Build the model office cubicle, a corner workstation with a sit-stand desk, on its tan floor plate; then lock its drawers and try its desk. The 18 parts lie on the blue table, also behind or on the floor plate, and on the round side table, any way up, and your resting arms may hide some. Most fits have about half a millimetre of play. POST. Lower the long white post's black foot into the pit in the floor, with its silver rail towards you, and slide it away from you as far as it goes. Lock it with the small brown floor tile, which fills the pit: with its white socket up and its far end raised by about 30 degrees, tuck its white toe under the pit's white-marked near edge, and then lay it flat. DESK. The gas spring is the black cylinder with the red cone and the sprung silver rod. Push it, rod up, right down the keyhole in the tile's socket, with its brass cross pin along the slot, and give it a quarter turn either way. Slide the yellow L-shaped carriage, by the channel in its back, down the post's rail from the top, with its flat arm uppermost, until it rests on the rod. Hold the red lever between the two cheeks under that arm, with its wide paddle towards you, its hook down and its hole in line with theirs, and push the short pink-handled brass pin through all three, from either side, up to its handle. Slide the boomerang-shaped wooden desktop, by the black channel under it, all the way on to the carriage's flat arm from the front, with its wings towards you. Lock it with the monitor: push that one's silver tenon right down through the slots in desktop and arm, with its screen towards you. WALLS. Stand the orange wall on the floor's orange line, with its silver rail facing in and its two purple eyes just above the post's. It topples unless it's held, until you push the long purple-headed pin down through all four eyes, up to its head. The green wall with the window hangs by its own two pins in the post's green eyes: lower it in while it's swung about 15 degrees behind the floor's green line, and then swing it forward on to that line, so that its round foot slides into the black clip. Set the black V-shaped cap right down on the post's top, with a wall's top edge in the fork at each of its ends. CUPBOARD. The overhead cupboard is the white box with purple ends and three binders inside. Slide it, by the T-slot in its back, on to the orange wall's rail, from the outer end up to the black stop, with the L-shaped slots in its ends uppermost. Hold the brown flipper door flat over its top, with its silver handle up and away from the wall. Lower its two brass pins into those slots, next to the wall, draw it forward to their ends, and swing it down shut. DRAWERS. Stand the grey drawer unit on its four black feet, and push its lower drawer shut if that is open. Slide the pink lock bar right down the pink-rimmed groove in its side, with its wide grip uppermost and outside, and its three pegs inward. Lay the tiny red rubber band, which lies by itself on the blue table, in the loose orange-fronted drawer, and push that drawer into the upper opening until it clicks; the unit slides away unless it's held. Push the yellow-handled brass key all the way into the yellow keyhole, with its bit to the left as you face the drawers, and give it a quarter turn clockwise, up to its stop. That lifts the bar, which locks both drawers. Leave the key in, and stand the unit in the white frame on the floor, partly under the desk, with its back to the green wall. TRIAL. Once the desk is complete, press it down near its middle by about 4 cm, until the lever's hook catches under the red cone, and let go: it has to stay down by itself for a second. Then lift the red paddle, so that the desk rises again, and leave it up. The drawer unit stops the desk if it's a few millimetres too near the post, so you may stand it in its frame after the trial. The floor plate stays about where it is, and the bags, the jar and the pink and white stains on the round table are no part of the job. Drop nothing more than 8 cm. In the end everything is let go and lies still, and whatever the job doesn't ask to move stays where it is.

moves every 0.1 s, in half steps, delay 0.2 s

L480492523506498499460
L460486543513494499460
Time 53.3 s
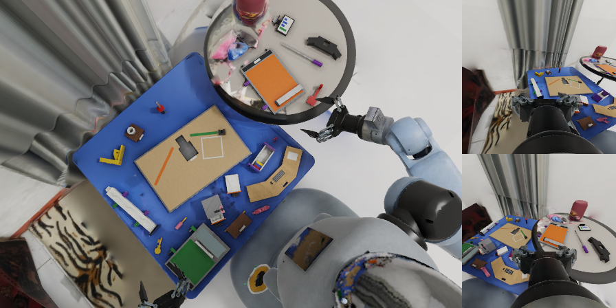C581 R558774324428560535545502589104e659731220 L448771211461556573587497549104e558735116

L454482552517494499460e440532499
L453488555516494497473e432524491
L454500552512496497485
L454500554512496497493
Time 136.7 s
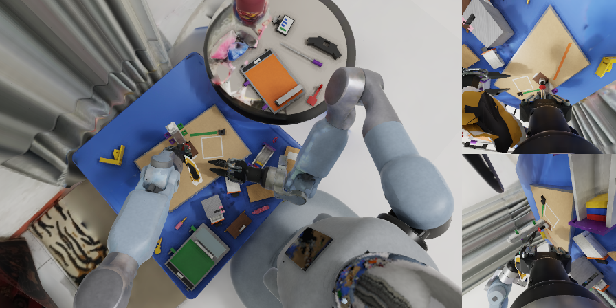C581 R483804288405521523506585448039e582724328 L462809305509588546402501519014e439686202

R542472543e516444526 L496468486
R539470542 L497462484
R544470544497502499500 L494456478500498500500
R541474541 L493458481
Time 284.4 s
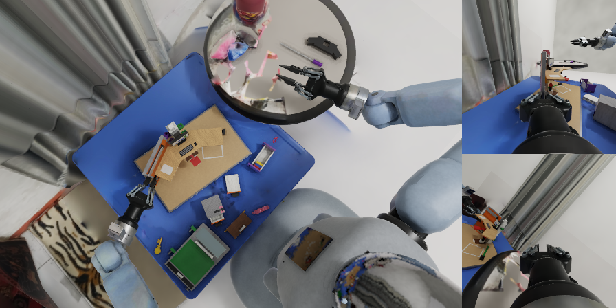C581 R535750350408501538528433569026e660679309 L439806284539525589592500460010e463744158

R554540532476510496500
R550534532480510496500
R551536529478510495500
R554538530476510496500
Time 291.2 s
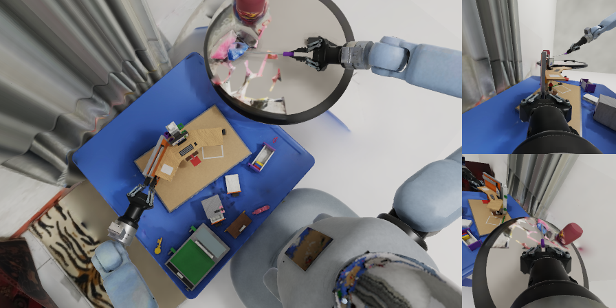C581 R546773371428563529502459591013e663676305 L439806284539525589592500460010e463744158

R431472474514482492490
R433472474514482492490
R432474472513482490490
R429472469513480490490
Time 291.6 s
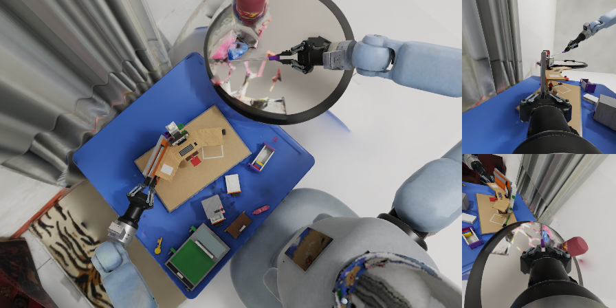C581 R534769367430566527487451586013e660679310 L439806284539525589592500460010e463744158

R455480479506488495490
R457480482507490497490
R448482478511486491490
R427472465513480490490
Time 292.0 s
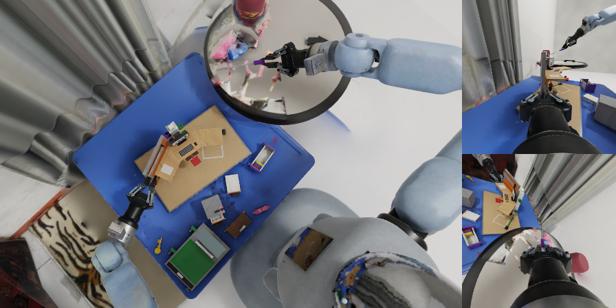C581 R524765362431569524476447581013e655681314 L439806284539525589592500460010e463744158

R455480479509488496490
R456482481507490497490
R447484476511486491490
R429474464513482490490
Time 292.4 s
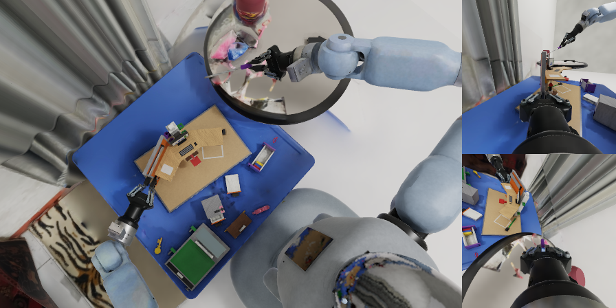C581 R514762358433571523465443574013e649684320 L439806284539525589592500460010e463744158

R457482478506488495490e468520521
R457482478507488497490e467522519
R451488474511486491490
R432480463511482491490
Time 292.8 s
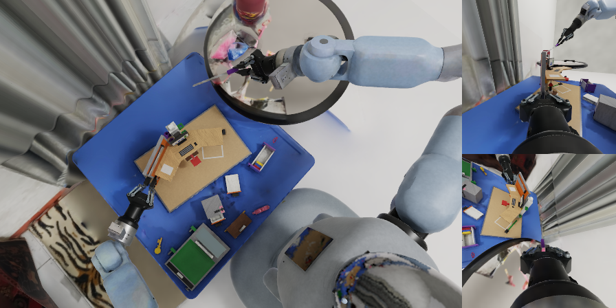C581 R503758353436574522454441566013e639687327 L439806284539525589592500460010e463744158

R457482482506490495490
R460484485508492494490
R450484477511488491490
R432478461513482490490
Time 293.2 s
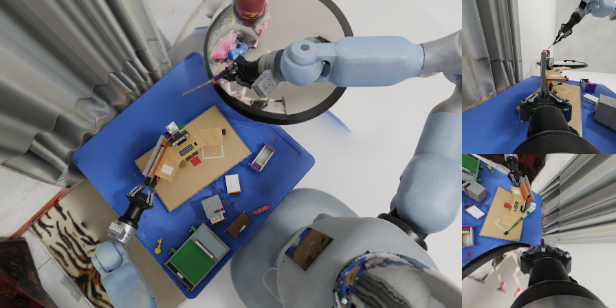C581 R493756348439577521444440557013e629689332 L439806284539525589592500460010e463744158

R461486483508490494490
R460486481508488494490
R452486476511486491490
R434478462513482490490e415498517
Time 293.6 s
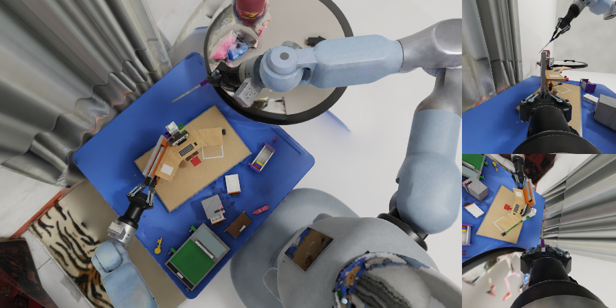C581 R484752343442579521436440547013e617689336 L439806284539525589592500460010e463744158

R463488482508490494490e449504508
R460488481506490495490
R451488474510486489490
R436480461515480489490
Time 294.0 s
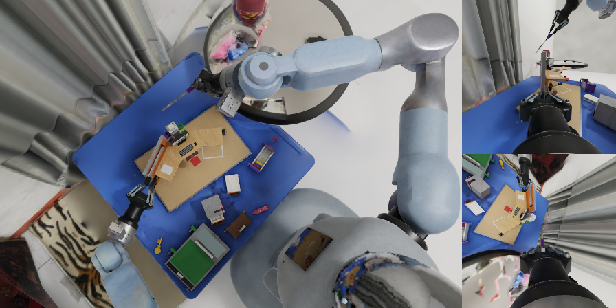C581 R474750337445581522428441537013e603688339 L439806284539525589592500460010e463744158

R439478468515482489490
R441482468514482487490
R445482470515482489490e422488492
R446484470515482489490e422490488
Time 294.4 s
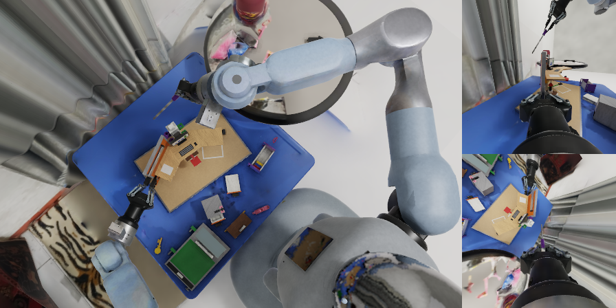C581 R463747330450584522419445522013e587684339 L439806284539525589592500460010e463744158

R444486464514480487490
R454486471513484490490
R457484473515482489490
R452486467518478483490
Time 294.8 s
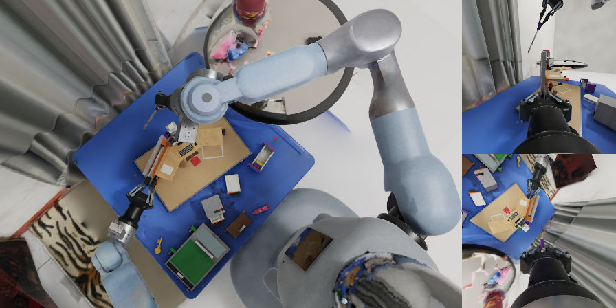C581 R452743322454585524413452504013e571680336 L439806284539525589592500460010e463744158

R462488475513484490490
R468488479513484490490
R467490476517478485490
R459486459521472484490
